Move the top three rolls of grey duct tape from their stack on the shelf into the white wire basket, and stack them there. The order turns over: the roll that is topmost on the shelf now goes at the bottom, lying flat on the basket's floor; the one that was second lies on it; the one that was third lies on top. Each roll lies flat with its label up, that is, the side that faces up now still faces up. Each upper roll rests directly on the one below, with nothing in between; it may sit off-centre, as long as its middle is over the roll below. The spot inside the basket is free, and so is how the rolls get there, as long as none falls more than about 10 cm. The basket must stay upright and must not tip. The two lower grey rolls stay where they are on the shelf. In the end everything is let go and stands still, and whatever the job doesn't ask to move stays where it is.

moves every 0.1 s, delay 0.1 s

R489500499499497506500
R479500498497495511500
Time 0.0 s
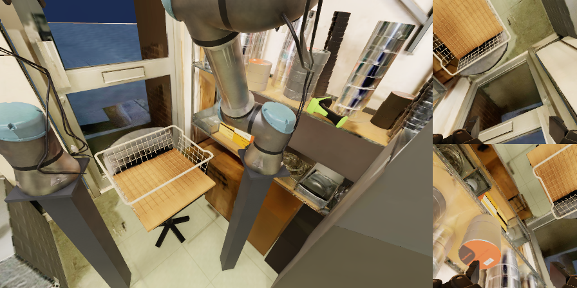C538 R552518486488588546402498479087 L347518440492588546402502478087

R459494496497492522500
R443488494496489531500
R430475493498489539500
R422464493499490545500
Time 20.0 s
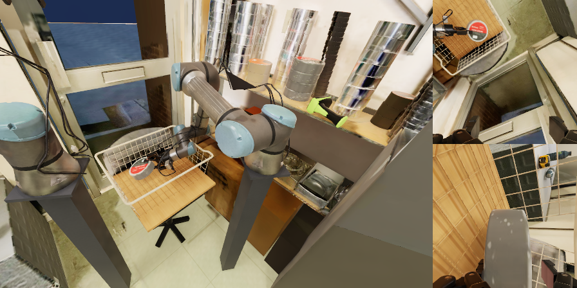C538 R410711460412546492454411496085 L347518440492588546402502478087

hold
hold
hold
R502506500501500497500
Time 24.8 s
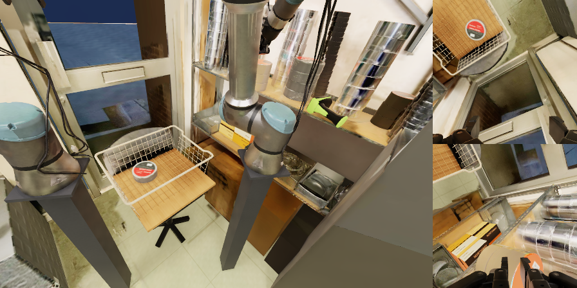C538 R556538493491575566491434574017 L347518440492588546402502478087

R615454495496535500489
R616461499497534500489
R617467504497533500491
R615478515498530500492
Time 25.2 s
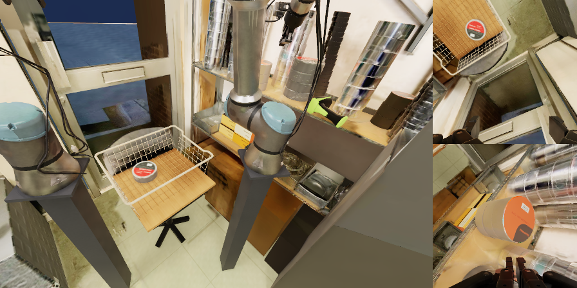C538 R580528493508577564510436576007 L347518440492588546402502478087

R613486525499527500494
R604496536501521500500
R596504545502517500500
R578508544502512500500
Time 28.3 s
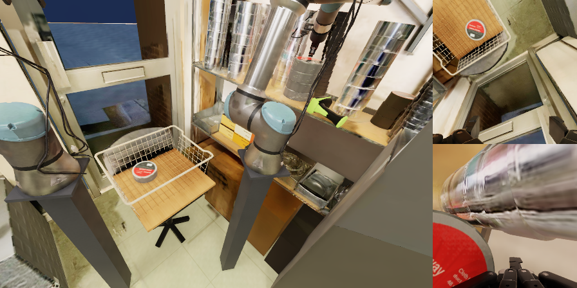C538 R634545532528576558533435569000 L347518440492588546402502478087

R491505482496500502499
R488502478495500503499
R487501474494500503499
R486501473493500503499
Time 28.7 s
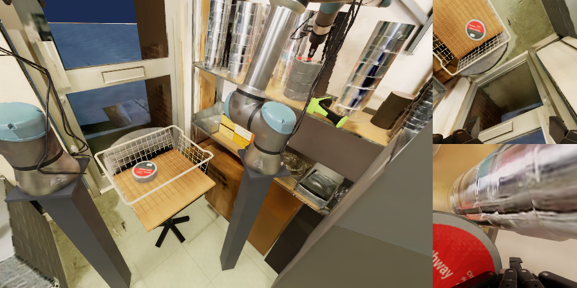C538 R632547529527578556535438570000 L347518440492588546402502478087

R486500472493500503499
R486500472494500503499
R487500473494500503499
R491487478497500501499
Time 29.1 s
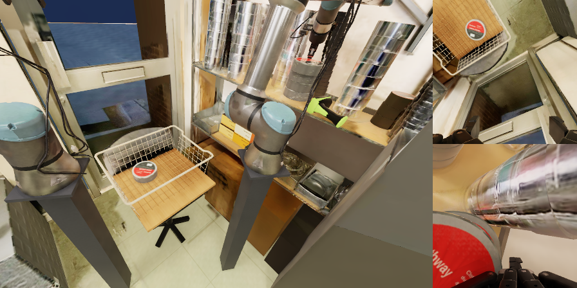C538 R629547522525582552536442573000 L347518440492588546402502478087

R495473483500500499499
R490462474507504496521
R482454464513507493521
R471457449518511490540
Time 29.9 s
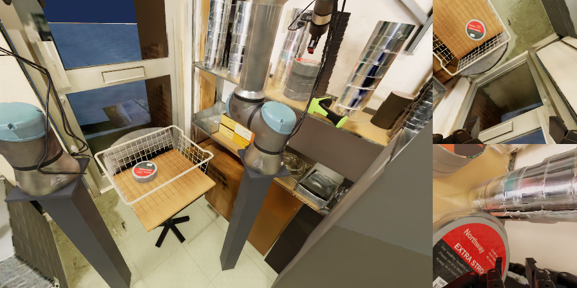C538 R619532503538570561538428559036 L347518440492588546402502478087

R468485445515513488540
R478491462511509492539
R486494476507506495529
R493497487504503497518
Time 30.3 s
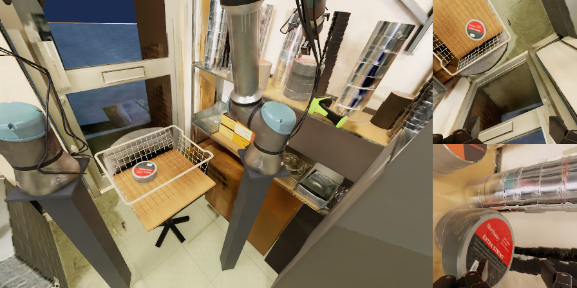C538 R610528489552556564536417543078 L347518440492588546402502478087

R497499493502502499509
R499499496
R500500498
hold
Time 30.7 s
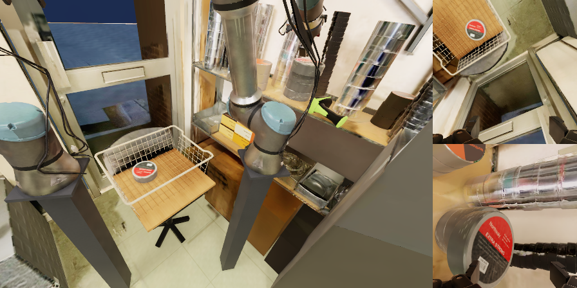C538 R610528487554554565536416541087 L347518440492588546402502478087

hold
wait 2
R499512499502499496500
R498524498505499493500
R496536497508499491500
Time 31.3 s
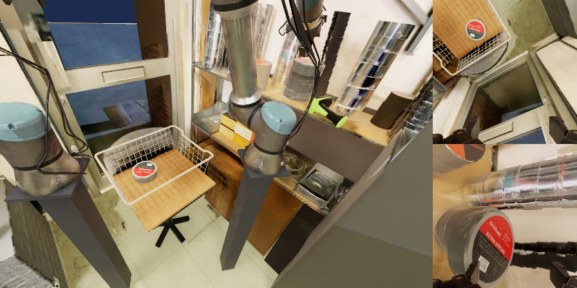C538 R610529487554554565535416541087 L347518440492588546402502478087

R495545496511499489500
R495549495513499489500
R495550495513499488500
R496547496513499489500
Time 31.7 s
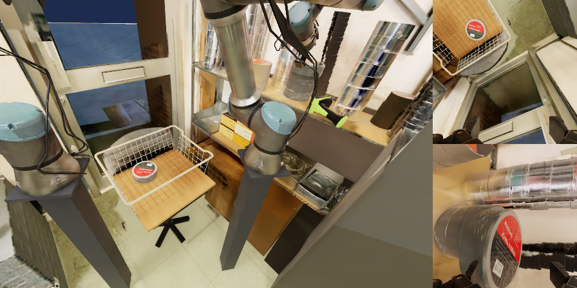C538 R609538486558544569528410534087 L347518440492588546402502478087

R498542498513499489500
R503530505513499489500
R508518511513499489500
R513508516512500490500
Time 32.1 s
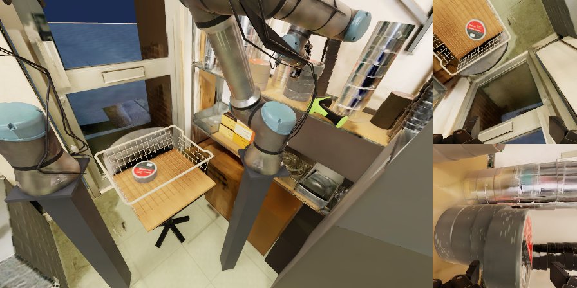C538 R609549486561528574518404522087 L347518440492588546402502478087

R515501520512500490500
R516499521511500491500
R516497520510500492500
R511496514508499494500
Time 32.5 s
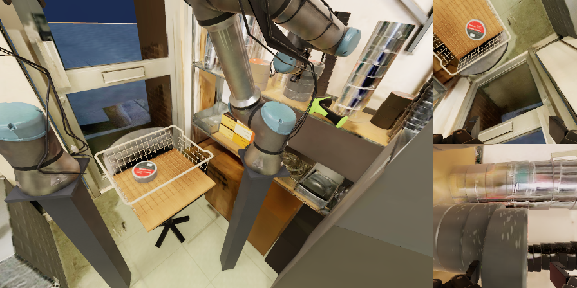C538 R613549491563516576510401513087 L347518440492588546402502478087

R506495508505499496500
R502495504503499498460
R500495502501500499460
R500496501501500499460
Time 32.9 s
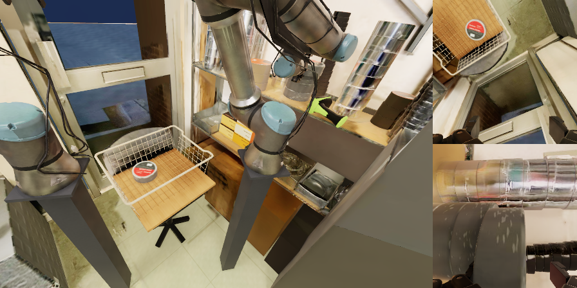C538 R614548493563511577507401509087 L347518440492588546402502478087

R499495501
R500495501500500500460
R500494501500500500460
R500494501500500500460
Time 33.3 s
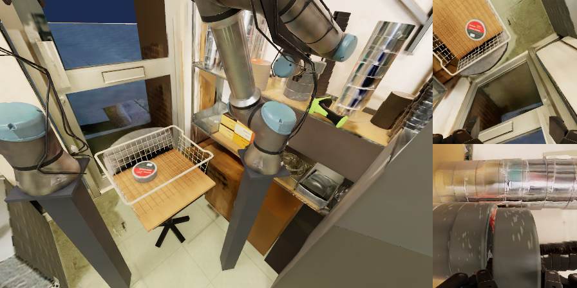C538 R614548493563511577507401508051 L347518440492588546402502478087

R500494501500500500460
R500489501500500499460
R500484501
R500473501
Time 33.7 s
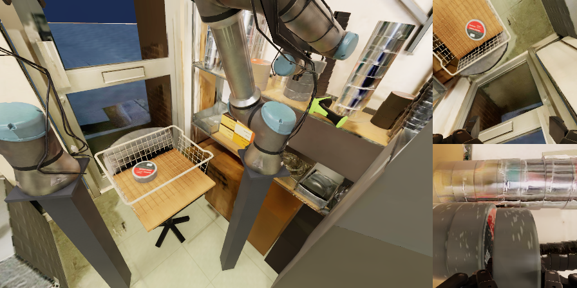C538 R614547493564511576507401509051 L347518440492588546402502478087

R500463501
R499458501
R499455501
R499465500
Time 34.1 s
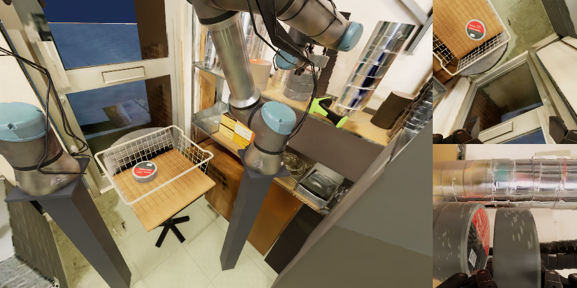C538 R614540493564511576507401509051 L347518440492588546402502478087

R499475500
R500485500
R500491500
R500495501
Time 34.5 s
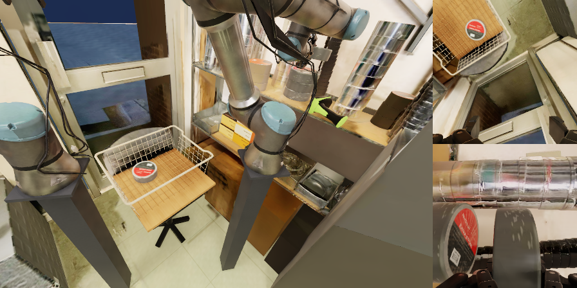C538 R614533493564511576506401509051 L347518440492588546402502478087

R500496501
R500497501
hold
hold
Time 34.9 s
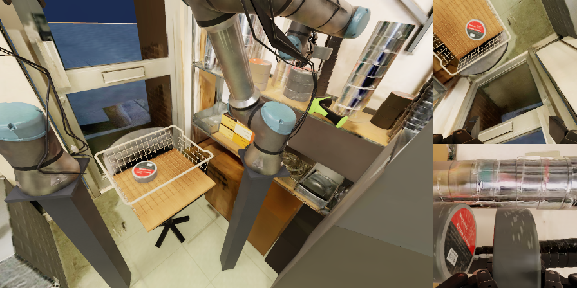C538 R614532493564511576506401509051 L347518440492588546402502478087

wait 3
R485499499501497501490
R470496497501494501490
R443495502500488502490
R421494507500482502490
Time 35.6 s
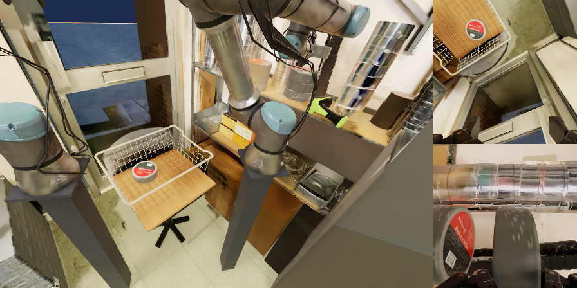C538 R610531493561510579506401508051 L347518440492588546402502478087

R402496516499476502490
R390498522498472502490
R382501523497468501490
R378503522497466501490
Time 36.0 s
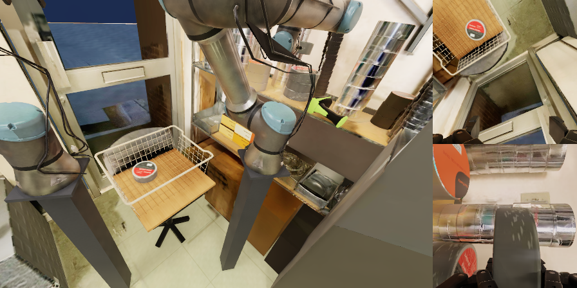C538 R586530497544512589506401510051 L347518440492588546402502478087

R376507520497465501490
R375512518497463501490
R375520515496463501490
R376527513495462500490
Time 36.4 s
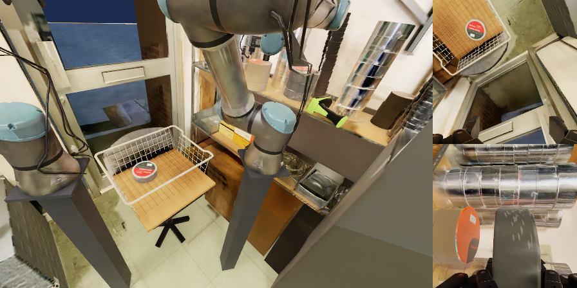C538 R560531501519514597503401514051 L347518440492588546402502478087

R377534510495461500490
R378540507495461500490
R380545503495461499490
R381548500495462499490
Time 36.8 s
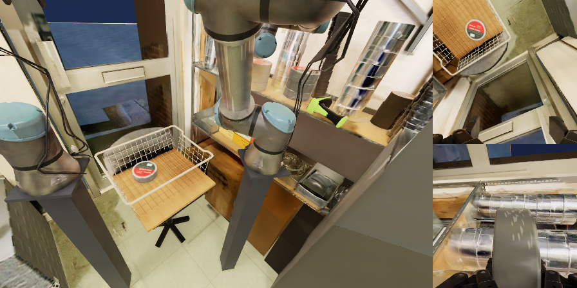C538 R531538504488518598498402518051 L347518440492588546402502478087

R382551495495462498490
R383553492495462498490
R384554486495463497490
R385554482495463497490
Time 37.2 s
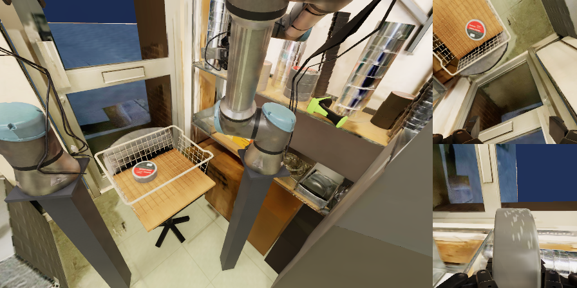C538 R499552503455523586490403520051 L347518440492588546402502478087

R386554476495464497490
R387554471496464497490
R390555464496465496490
R392556460496465496490
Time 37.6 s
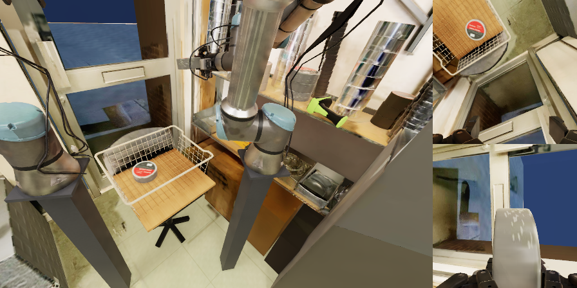C538 R475563499434527571482404519051 L347518440492588546402502478087

R397560455497466496490
R401564451497467496490
R408570448498468496490
R413576447498469496490
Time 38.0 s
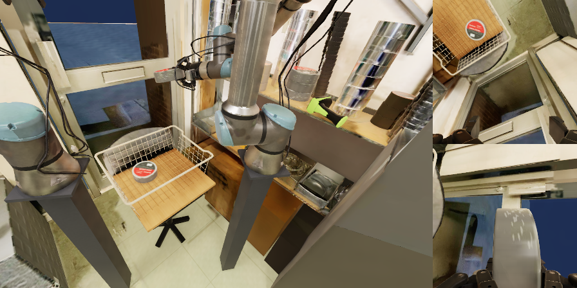C538 R447579487417531546473405515051 L347518440492588546402502478087

R421583447498471495490
R427589447498472495490
R436596449499474495490
R443602452499476496490
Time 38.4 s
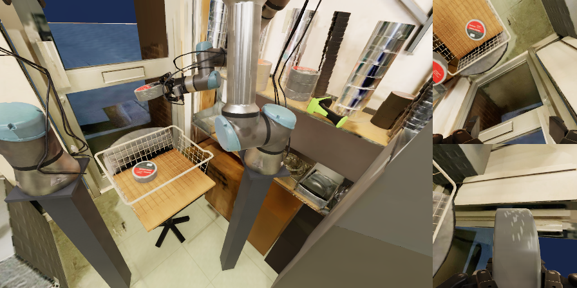C538 R431595476410535527467406510051 L347518440492588546402502478087

R452608457499478496490
R459613461499480496490
R468617468499483497490
R476621473499485497490
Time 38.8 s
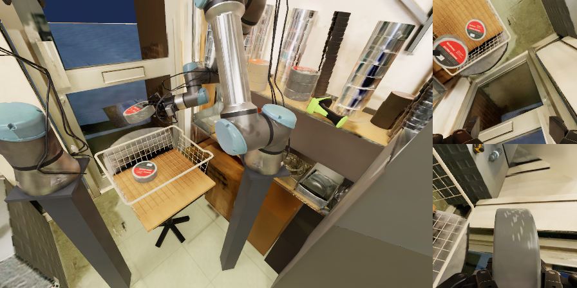C538 R417624465408538507462408503051 L347518440492588546402502478087

R484623481500487497490
R490625486500489497490
R495620491500490497490
R498616493500492498490
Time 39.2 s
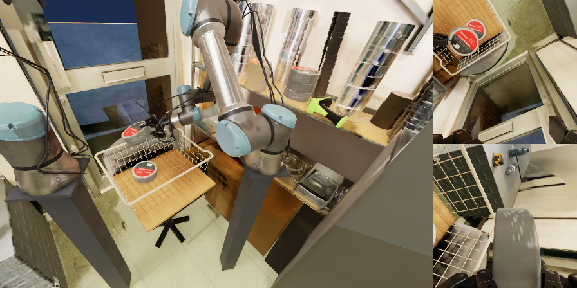C538 R413653461409540498460409498051 L347518440492588546402502478087

R500597495500494498490
R501581496500495499490
R501555498499497499490
R501534498
